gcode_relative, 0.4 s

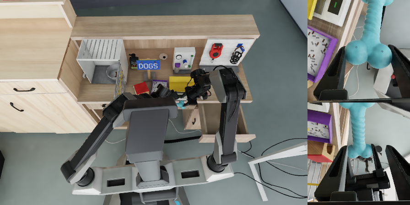R 330 -216 127, 4 46 -89, -99 -7 -8, 48. L 337 -134 91, 30 -52 -80, -95 -27 -17, 54. Camera -109 -16 997, 46 -3 -89, -10 -100 -2

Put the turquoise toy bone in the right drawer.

T1 G91 G1 X-0.3 Y1.1 Z-2.2 A-0.1 B0.1 C0.1 S47.5
T2 G91 G1 X-1.0 Y-1.9 Z1.0 A-0.1 B0.1 C-0.2 S12.7
